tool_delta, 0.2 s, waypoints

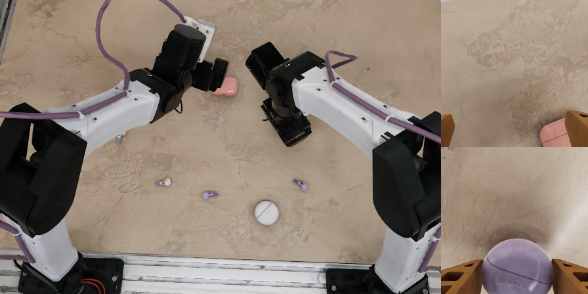R 149 772 305, 15 99 7, 50 -1 -87, 49. L -40 724 445, 24 66 71, 94 4 -35, 82. Camera 802, 1 95 31, 100 -1 0

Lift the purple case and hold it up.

R501500502500501500493 L502500500500500500501
